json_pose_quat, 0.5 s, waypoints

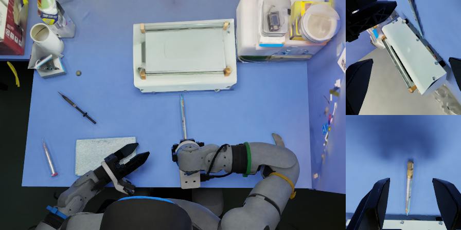R 178 -46 47, 22 3 -97, -11 99 0, 49. L 165 80 67, 60 -77 -21, 31 47 -83, 82. Camera 126 -28 852, 17 3 -98, 3 -100 -2
{"right": {"position": [0.178, -0.046, 0.047], "rotation": [0.112, -0.055, 0.992, 0.008], "gripper": 0.049}, "left": {"position": [0.165, 0.080, 0.067], "rotation": [0.360, -0.036, 0.777, -0.516], "gripper": 0.082}}

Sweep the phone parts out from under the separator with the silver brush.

{"right": {"position": [0.182, -0.045, 0.039], "rotation": [0.083, -0.051, 0.995, 0.003], "gripper": 0.037}}
